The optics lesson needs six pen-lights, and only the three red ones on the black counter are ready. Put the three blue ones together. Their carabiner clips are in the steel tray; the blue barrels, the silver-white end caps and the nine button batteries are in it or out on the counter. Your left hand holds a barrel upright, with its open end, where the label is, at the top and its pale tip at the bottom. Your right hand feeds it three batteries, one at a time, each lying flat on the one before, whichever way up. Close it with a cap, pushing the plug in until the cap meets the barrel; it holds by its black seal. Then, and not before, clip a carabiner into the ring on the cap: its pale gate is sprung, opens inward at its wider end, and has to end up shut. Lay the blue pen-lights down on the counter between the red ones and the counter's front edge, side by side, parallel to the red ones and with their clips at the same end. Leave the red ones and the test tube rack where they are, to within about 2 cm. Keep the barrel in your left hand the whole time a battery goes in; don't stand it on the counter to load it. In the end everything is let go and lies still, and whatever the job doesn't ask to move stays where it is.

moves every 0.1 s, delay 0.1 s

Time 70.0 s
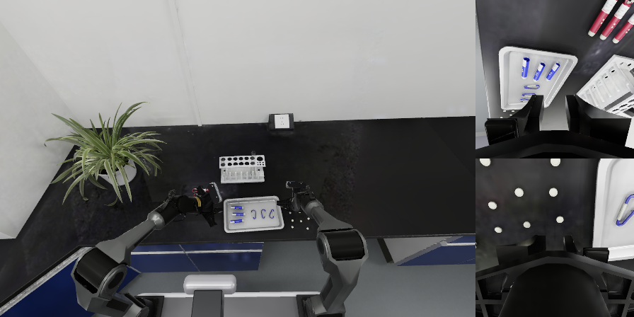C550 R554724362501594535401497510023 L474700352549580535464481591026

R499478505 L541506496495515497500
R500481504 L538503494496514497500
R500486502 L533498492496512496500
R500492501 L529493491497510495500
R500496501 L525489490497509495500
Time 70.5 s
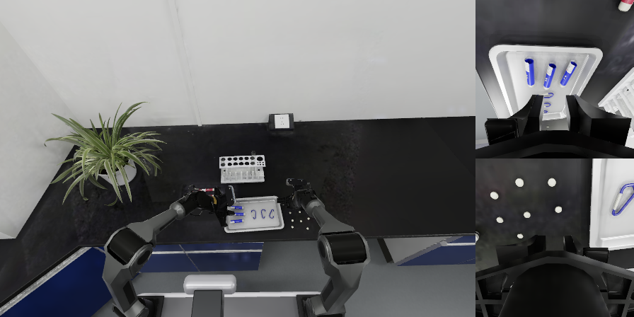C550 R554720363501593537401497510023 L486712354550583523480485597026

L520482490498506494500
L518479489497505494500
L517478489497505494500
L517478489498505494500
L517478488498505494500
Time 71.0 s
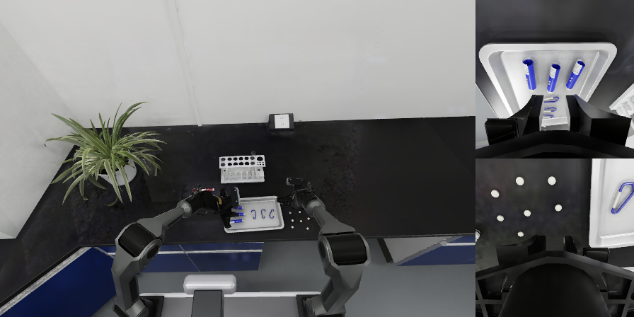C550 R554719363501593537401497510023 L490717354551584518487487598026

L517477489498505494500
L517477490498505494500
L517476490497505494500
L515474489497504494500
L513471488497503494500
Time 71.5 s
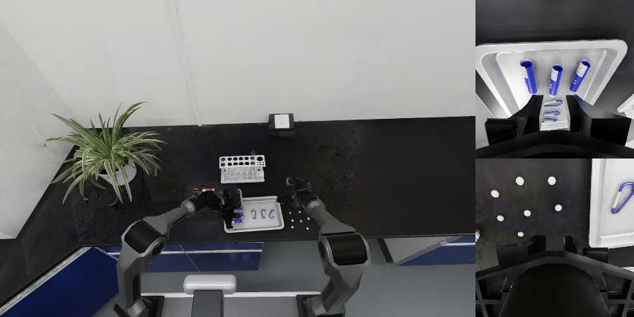C550 R554719363501593537401497510023 L493721355551584516491487599026

L511470488498503494500
L511469488498502494500
L511469488498502494500
L511469488498502494500
L509473490498502494500
L506480493499501496500
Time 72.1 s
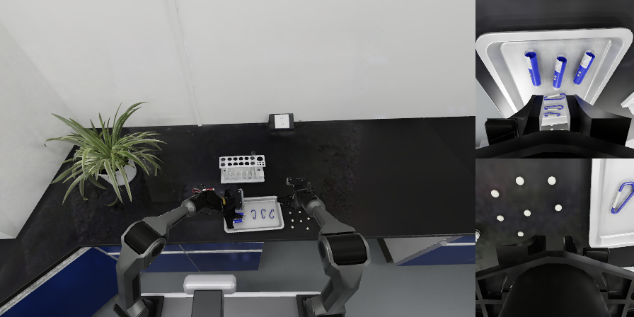C550 R554719363501593537401497510023 L494718353553584514492488599026

L503490496
L501497498
hold
hold
hold
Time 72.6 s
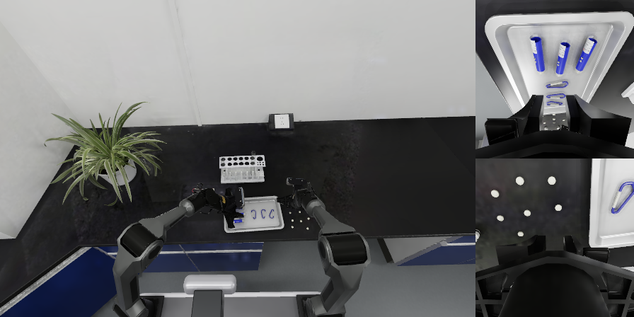C550 R554719363501593537401497510023 L496713352556582513492490599026

hold
R499506498498500500500
R498511496497500500500
R498514495496500500500
R498513495496500500500
R498514495496500499500
R499515494496500499500
R499516493495500499500
R500517493495500499500
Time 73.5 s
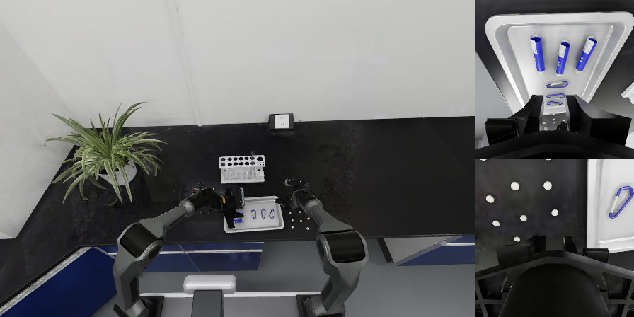C550 R553721362501594535401496511023 L496713352556582513492490599026

R500517492495500499500
R500515493496500499500
R501512494496499499500
R501511494497499499500
R502510494497499499500
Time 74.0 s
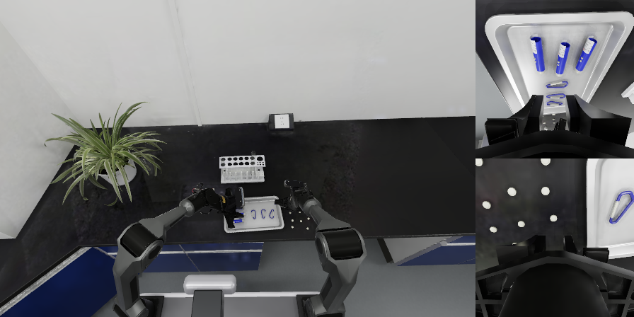C550 R552724362501594533401497512023 L496713352556582513492490599026

R502510494497499499500
R502510493497499499500
R501508494
R501505497
R501502499
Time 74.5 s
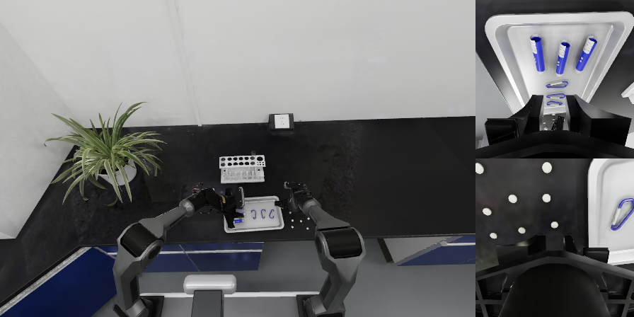C550 R552726361501595531401497511023 L496713352556582513492490599026

hold
hold
R500503499499500500500
R500506498498500500500
R500506498
R500507498498500500500
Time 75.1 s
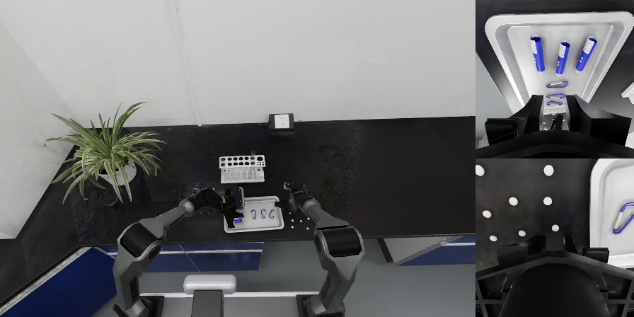C550 R552727360501595530401498511023 L496713352556582513492490599026

R500507498498500500500
R500506498
R500507497498501500500
R500507497497501500500
R500508497497501500500
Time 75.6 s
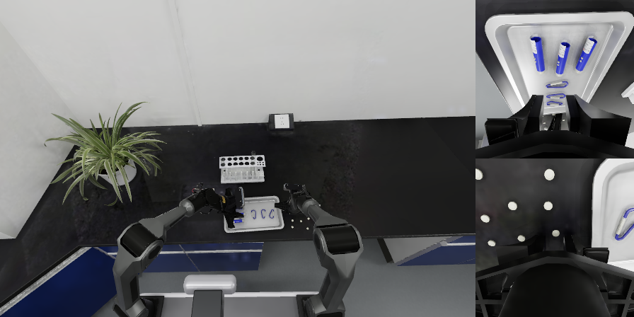C550 R552729360501596529401498510023 L496713352556582513492490599026

R500500500500500500500
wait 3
R499500496499501500500 L498508497498500501491
R498499493498501500500 L496515494496500502491
R498499493 L495521492495500503500
R499499494 L493526490494500504500
R499499494 L493525490494500503500
R499499494 L494523490495500503500
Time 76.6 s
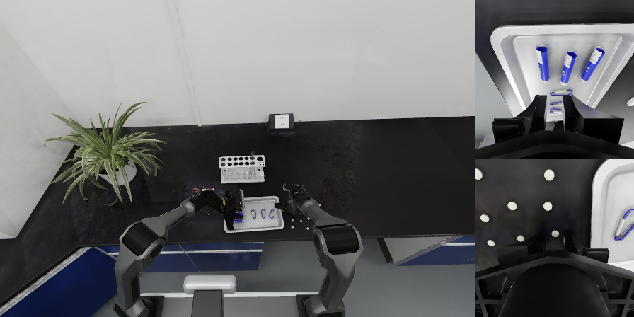C550 R552729360501596529400499509023 L495718350554584510492493599018

R499499494 L496516493497500502500
R500499494 L497511495
R500503494497502500500 L498507496
R500507495497501500500 L498506496
R500506497497501500484 L498506496
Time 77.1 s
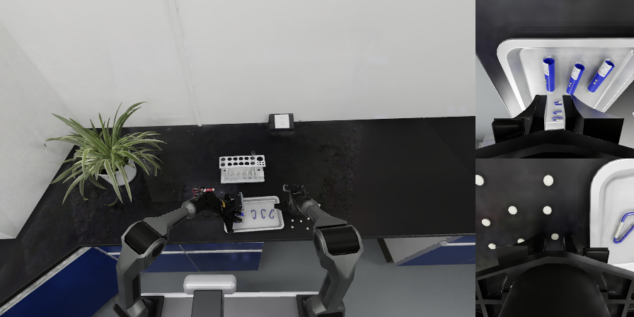C550 R552729359502596527401499510023 L494721349553585508492495600018

R500506497497500500484 L498506496
R500506497498500500494 L498505497
R500506498 L499504498
R500506498 L500502499
R500506498
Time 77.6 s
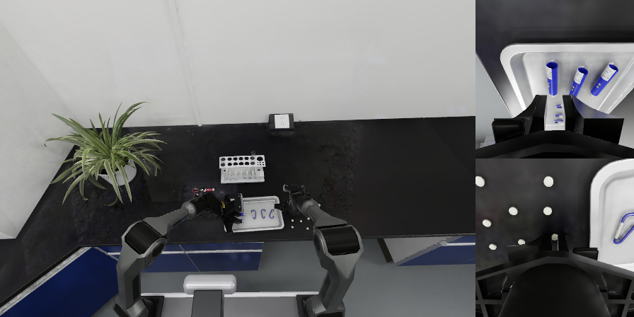C550 R552729358502596527401499511007 L494722348552585507492496600018

R500505498
R500505498
R499491500502500501500
R499478501506500501500
R489468501509497501500
R480460504511495502500
R481466506510495502500
R479474505508494501500
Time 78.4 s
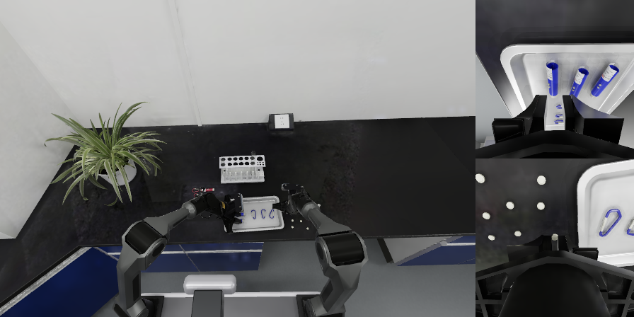C550 R548722357500595532400498507007 L494722348552585507492496600018

R478480505507494501500
R478482505506494501500
R480483505506495501500
R487485506506497501500
R489485507506497501500
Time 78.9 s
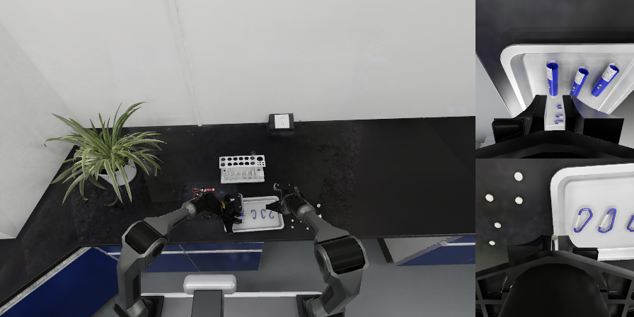C550 R541719357497594535400497499007 L494722348552585507492496600018

R490485508506497501500
R490485508506497501500
R490485508506497501500
R490485508506497501500
R489484509506497501500
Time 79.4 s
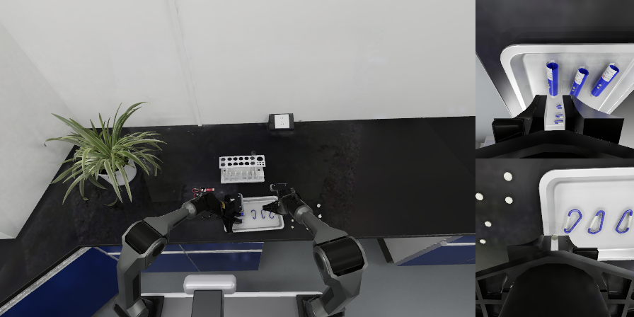C550 R537718356496593535400497496007 L494722348552585507492496600018

R491484509506497502500
R494484510506498502500
R496484510506499501500
R496485510506499501500
R496485510506500502500
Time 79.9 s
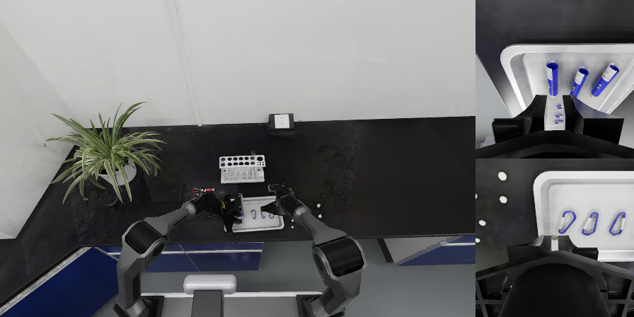C550 R535718356495593535400497493007 L494722348552585507492496600018

R497485511506499502500
R498487509505500501500
R498491507504500501500
R498495504
R500498503
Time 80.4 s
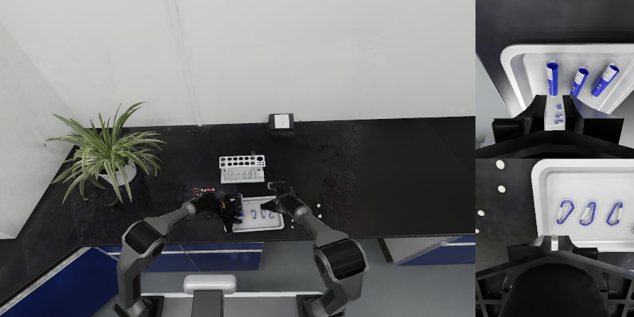C550 R535715358494592539400496493007 L494722348552585507492496600018

hold
hold
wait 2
L499503500499500501500
L499506499
L499507499
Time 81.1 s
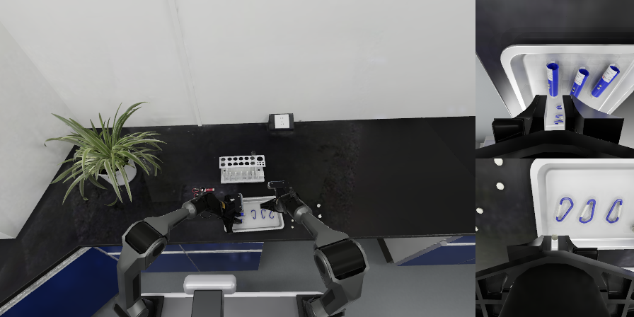C550 R534715358493591540400496493007 L493723348552585507492497600018

L499507499498501501500
L499508499
L499507499
L499506500499501501500
L498507499
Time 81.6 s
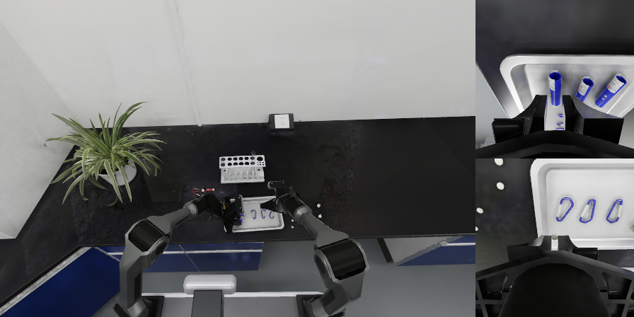C550 R535714358493591540400496493007 L493726347551586505492499600018

L498506499499500501500
L498506499499500501500
L498507499498500501500
L498507499
L500500500500500500500
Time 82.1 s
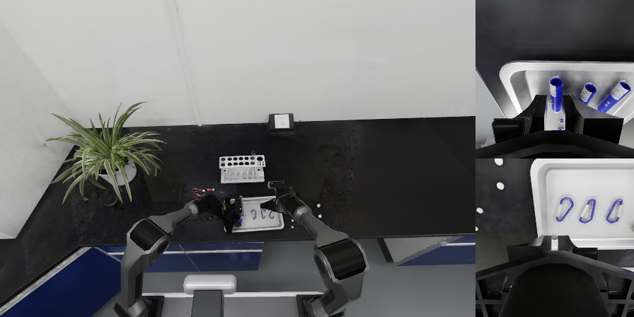C550 R535714358493591540400496493007 L493728347550586504492500600018

hold
hold
hold
L500501500500500500482
L500501500500500500482
L500501500500500500489
L500500500500500500489
L500501500500500500489
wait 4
L499490500502500499490
L499480501503500498490
L488476498500499496490
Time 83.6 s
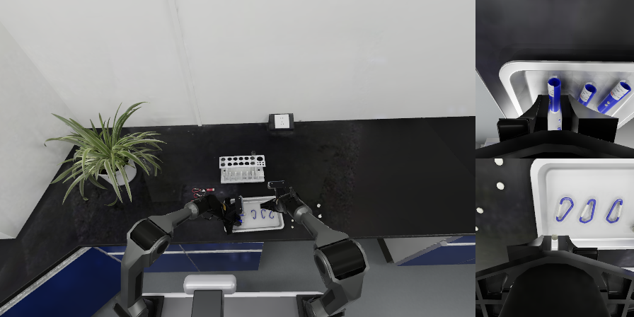C550 R535714358493591540400496493007 L493727347550586504492500600012

L477474495496497494490
L466482491489496493490
L461491488484496493490
R489499500498499501500 L462495484482496491490
R478497499496498502500 L465496481481496489490
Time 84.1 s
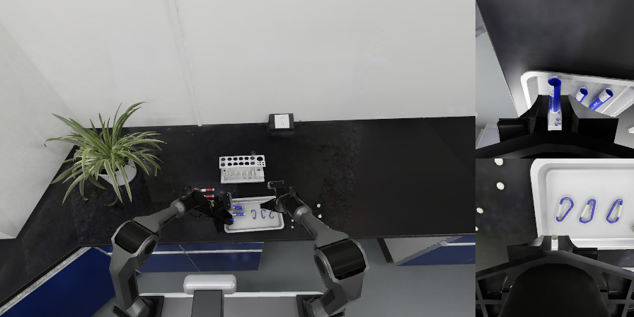C550 R534714358493591540400496493007 L482722345556583499486511598012

R466496496494498503500 L471494481482496487490
R460499492491498504500 L476492482483496486490
R471503492491499503500 L486491485488498489490
R471503489491499503500 L492491486490500490490
R467502487490499503500 L494491486491500490490
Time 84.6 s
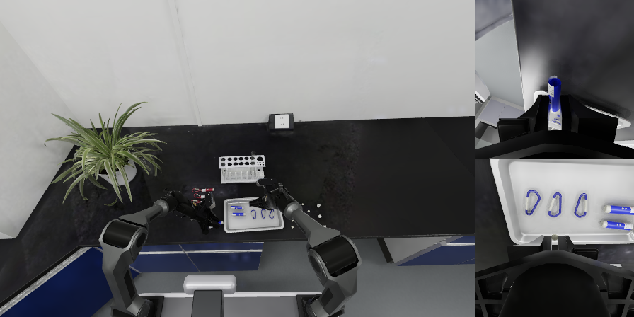C550 R522711359489592537401492489007 L471722342566575491480530593012

R465501486490499503500 L495491485490500490490
R462500483489498503500 L496495486490500491490
R462500481489497503500 L498499487490501492490
R464500481489497502500 L499501486490502493490
R464500478489497502500 L500501486482494496490
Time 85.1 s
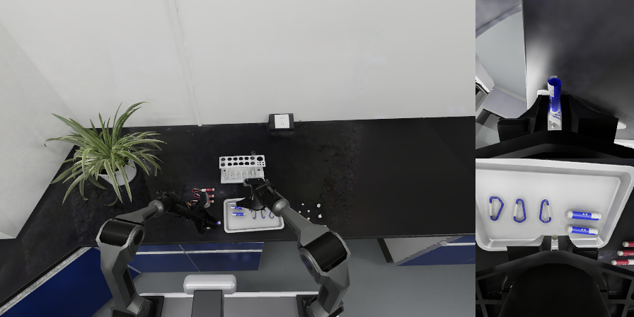C550 R507709355483595527402487486007 L468721341571569489479537590012

R463499475488497502500 L502498486475487498490
R467499476489497502500 L503496487472484499490
R467499474489496501500 L503496487465477500490
R470500474489496501500 L503496488462474501490
R475500476490497501500 L503496488464476500490
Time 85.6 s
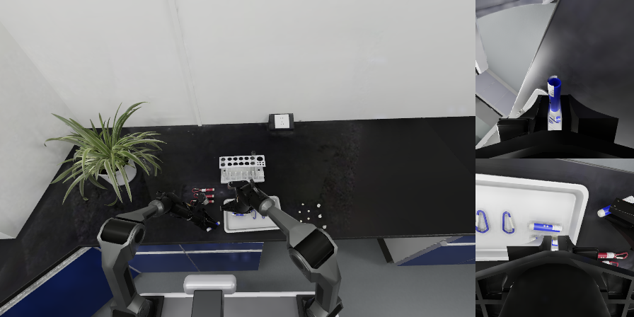C550 R493707349480596518403483482007 L467722341572569488461554575012

R480501477490498500500 L503496488465477500490
R483501479491498500500 L503495488468479500490
R486501481492498500500 L503495488469481500490
R488501483493498500500 L503495488473484499490
R493502485494499500500 L503495488480490498490
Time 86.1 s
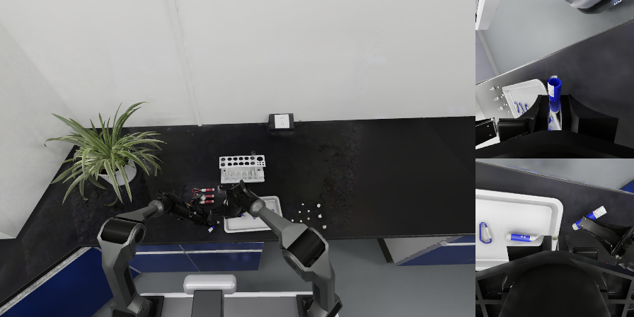C550 R483706343478597510404480479007 L467722340572568488436572527012

R494503487494499499500 L503495488481490498490
R494504488494499499500 L503495488479489498490
R493504487494499499500 L503496488476487499490
R493504487494498499500 L503495488475486499490
R493504487494498499500 L503495488475486499490
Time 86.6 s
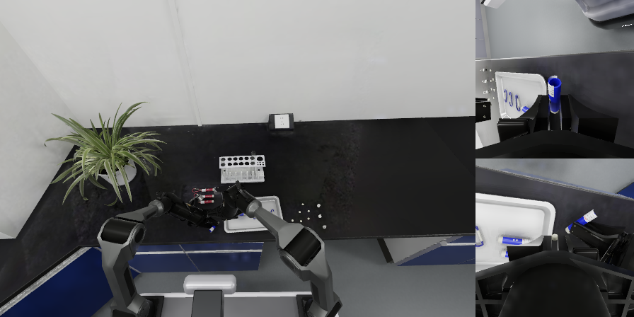C550 R480707342478597508405480478007 L467722340572568488432573501012

R496503488494499499500 L503495488481491498490
R498503489494499499500 L503495488472482499490
R500502490495500500500 L503495488461473501490
R501501491495500500500 L503496488451464503490
R502501491495500500500 L502496488448461504490
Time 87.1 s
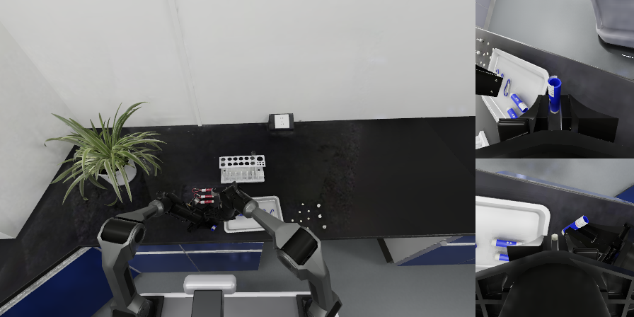C550 R478707340478597506405480476007 L468722340573568488435562455012

R502501491496500499500 L502496488447461504490
R502501493496500499500 L502496488447460504490
R502501495 L502496488454466503490
R501501497 L502496488460472502490
L502495489474484500490
